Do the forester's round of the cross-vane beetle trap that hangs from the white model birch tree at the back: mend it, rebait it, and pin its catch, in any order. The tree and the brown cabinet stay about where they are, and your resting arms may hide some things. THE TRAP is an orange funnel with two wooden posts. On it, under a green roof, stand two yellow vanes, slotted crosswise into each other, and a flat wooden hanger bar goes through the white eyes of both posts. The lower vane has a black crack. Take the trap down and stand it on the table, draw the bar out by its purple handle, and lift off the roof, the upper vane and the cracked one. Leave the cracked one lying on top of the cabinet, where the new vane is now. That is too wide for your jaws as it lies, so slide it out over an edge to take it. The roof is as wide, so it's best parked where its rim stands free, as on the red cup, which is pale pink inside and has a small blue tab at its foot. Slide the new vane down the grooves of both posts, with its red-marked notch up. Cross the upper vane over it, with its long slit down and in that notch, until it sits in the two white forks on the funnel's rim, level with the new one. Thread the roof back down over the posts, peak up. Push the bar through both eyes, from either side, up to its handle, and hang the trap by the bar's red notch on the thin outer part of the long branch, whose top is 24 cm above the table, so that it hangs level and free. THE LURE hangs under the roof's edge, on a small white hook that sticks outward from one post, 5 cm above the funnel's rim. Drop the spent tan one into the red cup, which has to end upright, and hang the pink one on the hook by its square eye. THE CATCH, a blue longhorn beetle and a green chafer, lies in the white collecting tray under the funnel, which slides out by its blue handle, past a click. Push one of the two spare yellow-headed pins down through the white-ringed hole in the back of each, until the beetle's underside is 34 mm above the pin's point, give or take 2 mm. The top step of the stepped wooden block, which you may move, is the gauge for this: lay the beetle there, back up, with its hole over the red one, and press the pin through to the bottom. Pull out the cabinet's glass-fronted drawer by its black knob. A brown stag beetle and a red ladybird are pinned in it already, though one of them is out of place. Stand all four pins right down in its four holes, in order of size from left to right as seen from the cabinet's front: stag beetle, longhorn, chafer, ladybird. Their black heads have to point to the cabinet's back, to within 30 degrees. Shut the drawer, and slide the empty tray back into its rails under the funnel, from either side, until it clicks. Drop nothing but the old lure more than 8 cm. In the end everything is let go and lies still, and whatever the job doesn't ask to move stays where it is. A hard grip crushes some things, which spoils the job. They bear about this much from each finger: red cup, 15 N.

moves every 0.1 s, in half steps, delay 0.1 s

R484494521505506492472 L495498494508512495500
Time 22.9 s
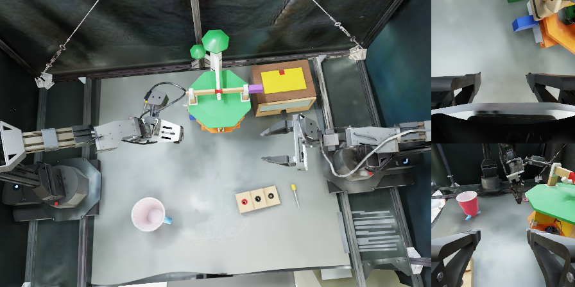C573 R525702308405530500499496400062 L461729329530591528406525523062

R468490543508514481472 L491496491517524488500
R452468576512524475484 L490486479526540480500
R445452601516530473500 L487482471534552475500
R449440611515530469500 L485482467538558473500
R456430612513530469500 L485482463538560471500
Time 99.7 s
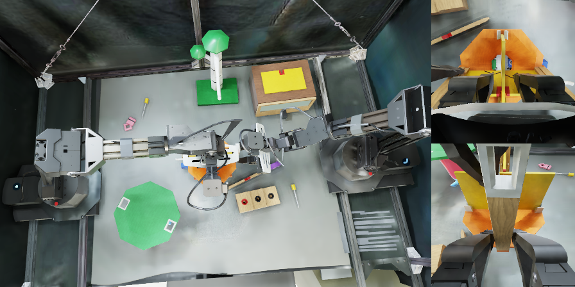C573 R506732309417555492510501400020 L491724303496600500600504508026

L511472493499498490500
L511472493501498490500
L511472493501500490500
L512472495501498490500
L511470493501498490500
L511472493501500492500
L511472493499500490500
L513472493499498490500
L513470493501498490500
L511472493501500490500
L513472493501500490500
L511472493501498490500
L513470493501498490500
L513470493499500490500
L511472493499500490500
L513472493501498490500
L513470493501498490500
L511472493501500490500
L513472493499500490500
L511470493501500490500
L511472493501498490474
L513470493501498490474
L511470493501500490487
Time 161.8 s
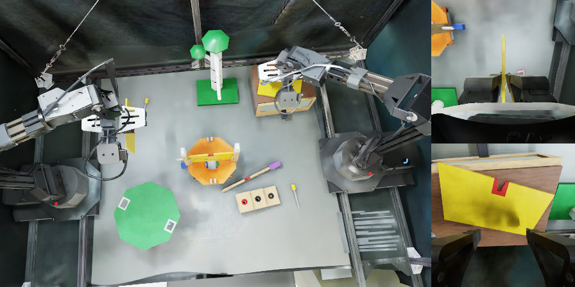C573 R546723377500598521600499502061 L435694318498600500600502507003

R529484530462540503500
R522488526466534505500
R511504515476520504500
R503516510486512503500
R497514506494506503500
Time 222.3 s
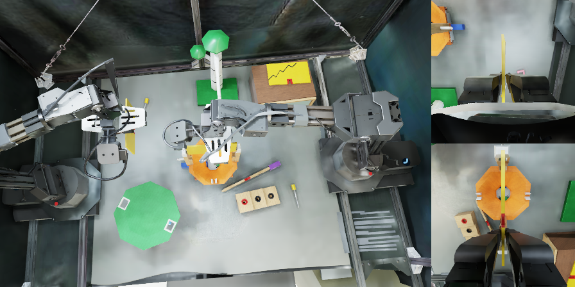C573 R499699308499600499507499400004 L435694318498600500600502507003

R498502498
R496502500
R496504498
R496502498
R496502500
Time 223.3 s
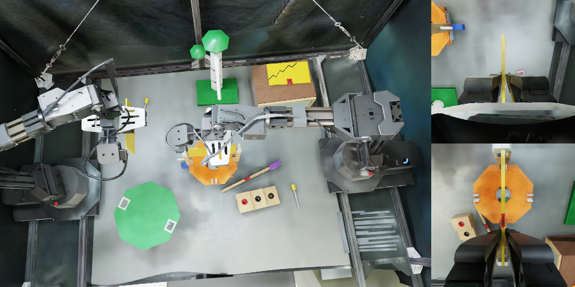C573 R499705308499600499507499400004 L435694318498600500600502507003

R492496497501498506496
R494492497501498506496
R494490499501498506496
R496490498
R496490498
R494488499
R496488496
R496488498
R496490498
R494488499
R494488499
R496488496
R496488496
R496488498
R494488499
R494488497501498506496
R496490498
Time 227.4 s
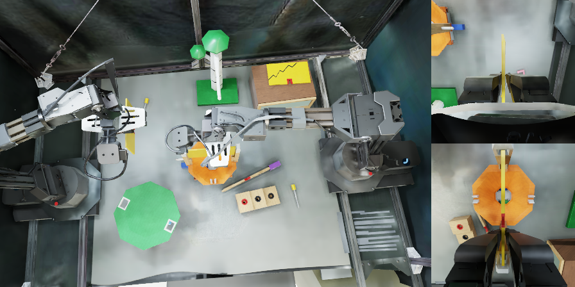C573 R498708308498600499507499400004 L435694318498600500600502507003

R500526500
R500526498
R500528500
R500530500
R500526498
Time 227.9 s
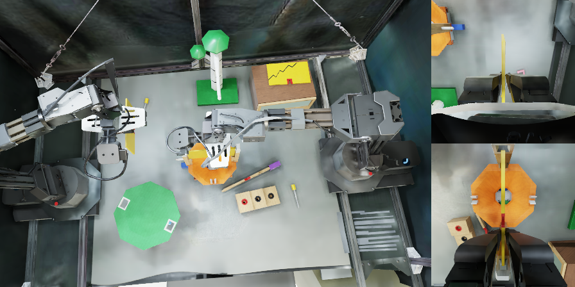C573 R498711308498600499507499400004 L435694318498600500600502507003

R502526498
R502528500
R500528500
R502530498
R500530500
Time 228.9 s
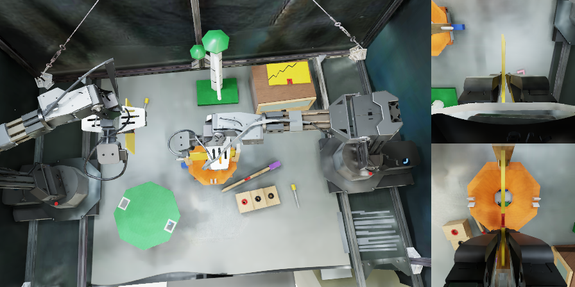C573 R498717308498600499507499400004 L435694318498600500600502507003

R500530500
R502530500
R502530498
R500528500
R500528500
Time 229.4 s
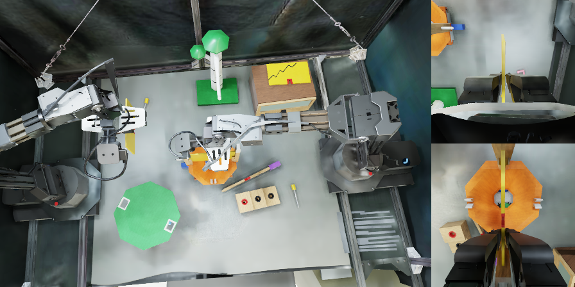C573 R498720308498600499507499400004 L435694318498600500600502507003

R502528498
R502530498
R502528498
R500530500
R498530498
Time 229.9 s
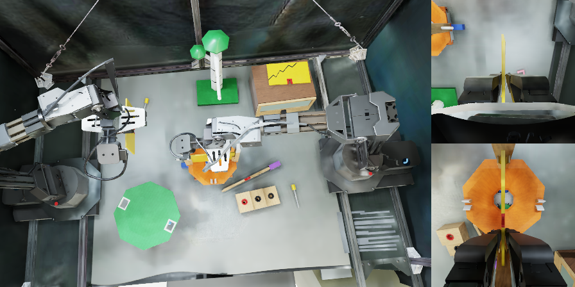C573 R498723308498600499507499400004 L435694318498600500600502507003

R498528498
R498518500500498498496
R498512498500498500496
R500500500
R500500500
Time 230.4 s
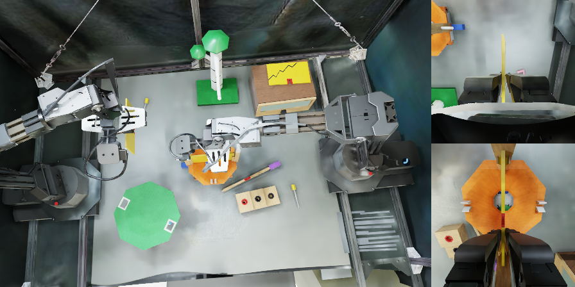C573 R498724308497600499508499400004 L435694318498600500600502507003

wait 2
R500502502500500500538
R500502500500500500538
R500502500500500500528
R500502500500500500509
hold
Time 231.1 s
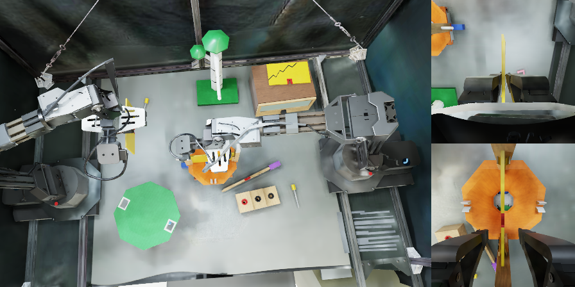C573 R498724308497600499508499400040 L435694318498600500600502507003

hold
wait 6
R500476502
R500454500
R502428498503498506500
R502410496503494514500
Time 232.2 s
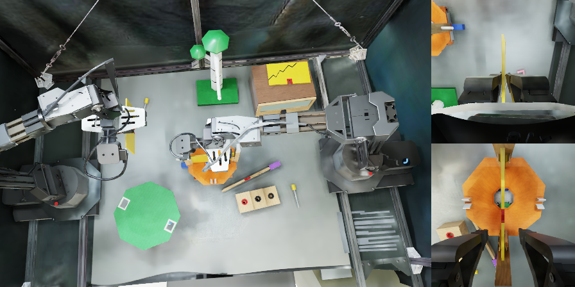C573 R499720308498600500508500400041 L435694318498600500600502507003

R501430494503496514500
R509434489506492518500
R517428486508488521500
R525422486508486525500
R543436488508484523500 L520492498
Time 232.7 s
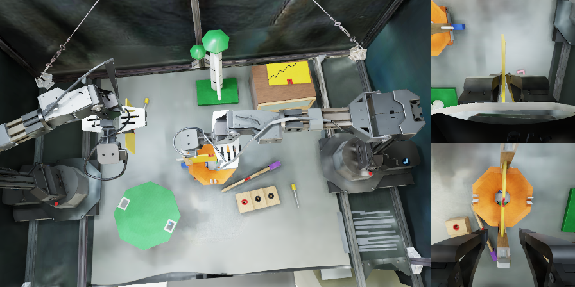C573 R501705307486599503513505401041 L435694318498600500600502507003

R559452491508484519500 L540484499
R564462492507486515500 L548478500500500500497
R568492494505486508500 L560470497
R570516496502486502500 L570462494
R572530496500486500500 L578460491498500498497
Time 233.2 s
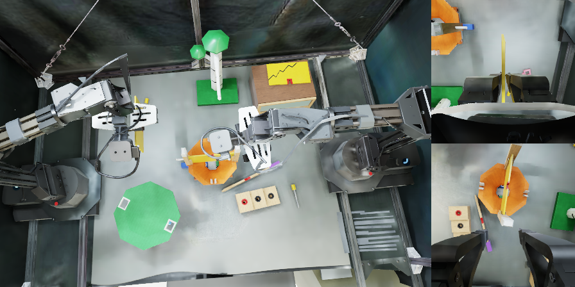C573 R516696307473596505524512404041 L445689318497600500600503508003

R548524496500492498500 L553470491
R544534494500492496500 L553470491
R549548492499490494500 L563464490
R557556491497488494500 L575460485
R537542491498492496500 L551470488
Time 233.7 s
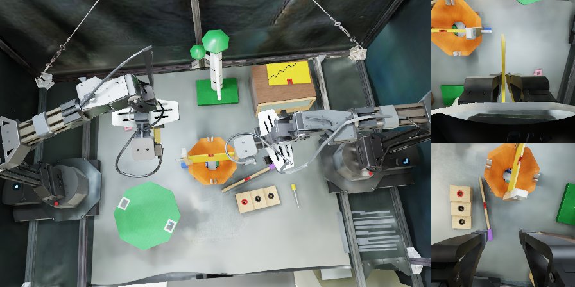C573 R528703306474596503532512406041 L459683317497600499600503508003

R531550491497492494500 L553478483
R534566493499492490500 L565482480
R538578495499492488500 L578482475
R534582497499492486500 L578496469
R530584497501494484500 L576508469
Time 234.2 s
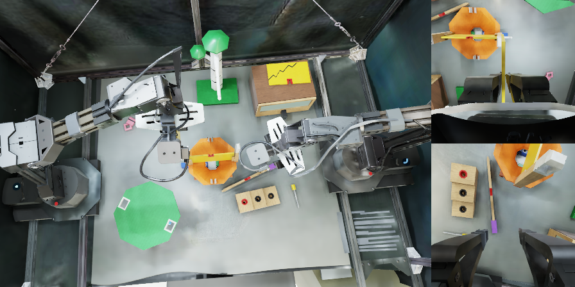C573 R536714305477597501538510408041 L472681314496600498600504508003

R528586500500496480500 L575516467
R520564500501498484500 L550508474
R518564502501498484500 L542516470
R522572502500498480500 L543524468
R522570504500498480500 L543526468500502496497
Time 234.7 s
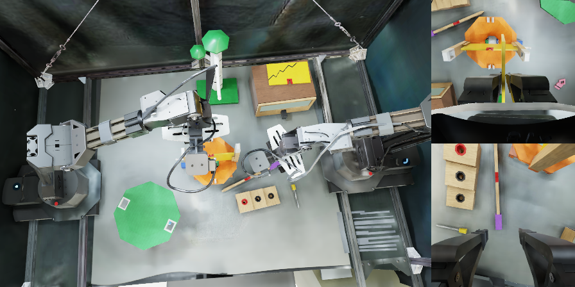C573 R541729305487599501542506410041 L485688308496600498600505509003

R522564504500500482500 L536524471499504494497
R520558504499502484500 L526518478499502494497
R516546503499500488500 L517512483
R512540503499502490500 L507516487
R508538501499502492500 L503516490
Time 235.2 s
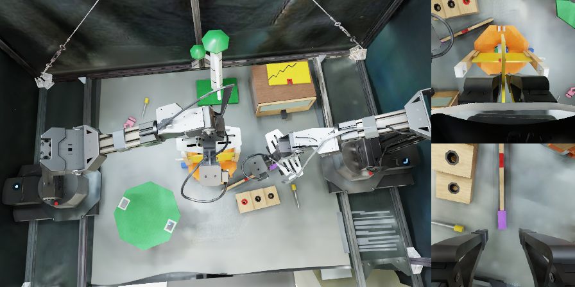C573 R544738306494600501543503410041 L491694304497600498600503507003

R508536501499502492500 L501514490
R508528501501502492500 L499502492
R506524501501500494500 L497500492
R506526501 L495500494
R508530501 L495500494
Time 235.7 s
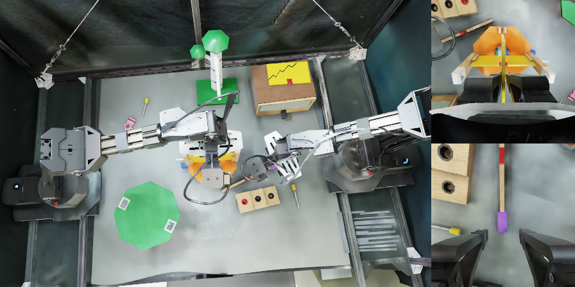C573 R544742306495600501543503410041 L492699304496600498600504507003

R508530499499502494500 L497498494
R508526501499502494500 L495492494
R506520499499502494500 L495484494
R508516499499502494500 L495478494501502494497
R508514499499502494500 L495478494501502494497
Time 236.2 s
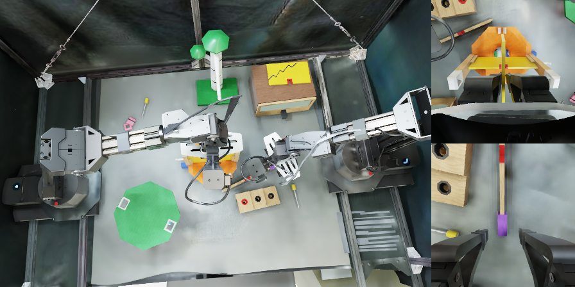C573 R544744306495600501544503410041 L492702304496600498600505507003

R508512499499502494500 L495478494
R508512499499502494500 L497478494
R508512499499502494500 L497476494
R508512499499502494500 L497476494
R508512499499502494500 L497476494
R508512499499502494500 L497476494
R508514501499502494500 L497476494501502494497
R508512499499502494500 L497480494
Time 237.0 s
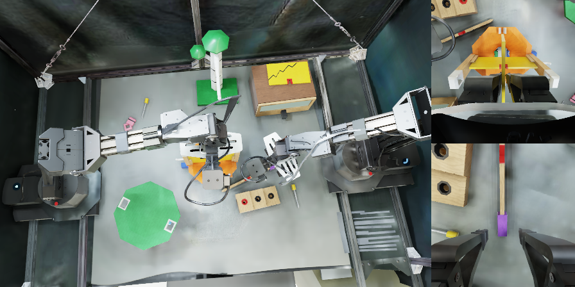C573 R544744306495600501544503410041 L492701304497600498600504507003

R510512499499502494500 L498484496
R508512499499502494500 L498486498
R508512501499502494500 L498486498
R508512501499502494500 L498486498
R508512499499502494500 L498486498
R508512499499502494500 L498488498
R508512501499502494500 L498494496
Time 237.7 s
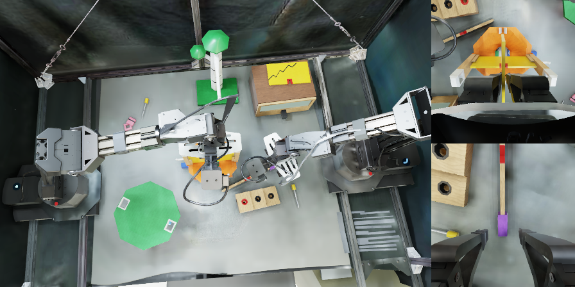C573 R544744306495600501543503410041 L492699303498600498600502507003

R510512501499502494500
R508512501499502494500
R508512501499502494500
R508512501499502494500
R508512501499502494500
R508512501499502494500
R508512501499502494500
R508512501499502494500 L500506502498498502497
R508512501499502494500 L500512504
R508512501499500494500 L500516502498498504497
R508512501501502494500 L498522504499496506497
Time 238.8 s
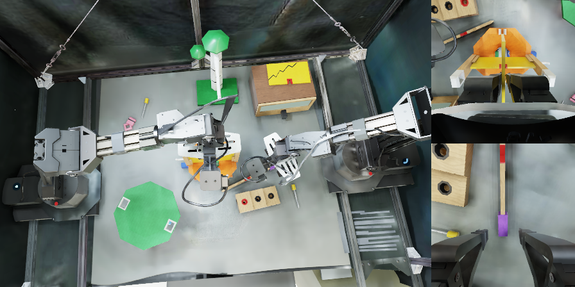C573 R544744306495600501543503410041 L491699303498600498600502506003

R508512501499502494500 L500520504498496504497
R508512501499502494500 L500526502496496504497
R508512501499502494500 L500526504
R508512499499500494500 L500522504
R508512501499502494500 L501518506
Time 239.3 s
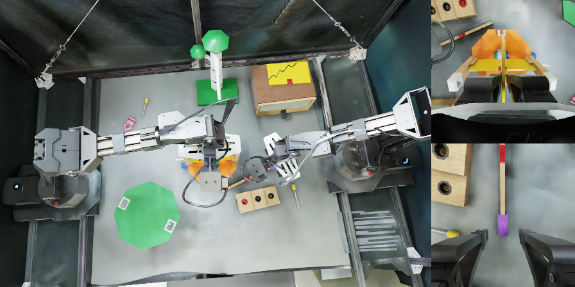C573 R544744306495600501543503410041 L491701302497600497600503507003

R508512501499502494500 L501516508
R508512499499502494500 L499520508
R508512501499502494500 L499522508
R508512501499502494500 L501520506
R508512501501502494500 L501518508
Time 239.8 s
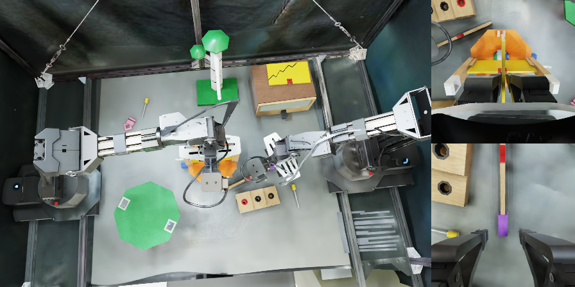C573 R544744306495600501543503410041 L491704302497600497600503507003

R508512501499502494500 L501518508
R508512501 L499522508
R508512501499502494500 L497522506
R508512501499502494500 L497520508
R508512499499500494500 L499516506
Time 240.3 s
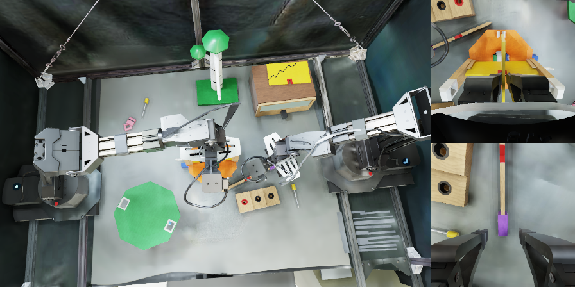C573 R544744306495600501543503410041 L491707302496600497600504507003

R508512499499500494500 L499516508
R508512501501502494500 L499514506
R508512499499502494500 L499516506
R508512499499502494500 L499518506
R508512499499502494500 L500516504
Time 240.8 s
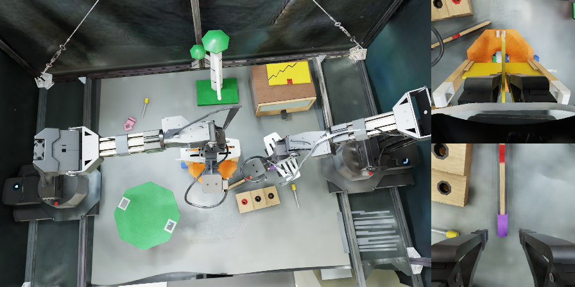C573 R544744306495600501543503410041 L491711303496600497600504507003

R506512499 L501514506
R508512501 L501514506
R508510499 L498514504
R508512501499500494500 L498518504
R508512501499500494500 L500518504
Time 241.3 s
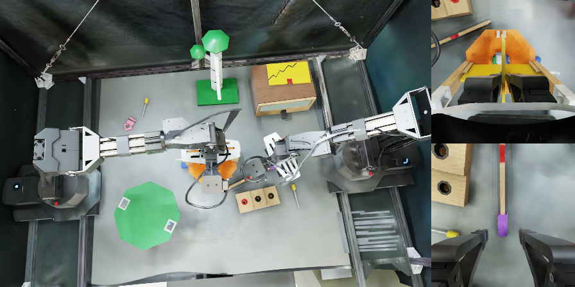C573 R544744306495600501543503410041 L491714303496600497600504507003

R506512501 L501518506
R508512499499502494500 L499520506
R508512501501502494500 L498516504
R508512501499502494500 L498516504
R508512499499502494500 L499518506
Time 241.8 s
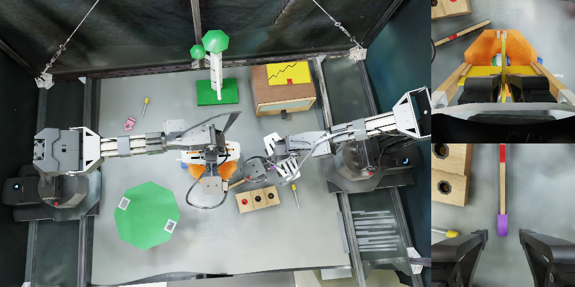C573 R544744306495600501544503410041 L491717303496600497600504507003

R508512499499502494500 L500518504
R508512501499502494500 L501518506
R508512501499502494500 L501520506
R506510499 L500522504
R508512499499502494500 L499522506
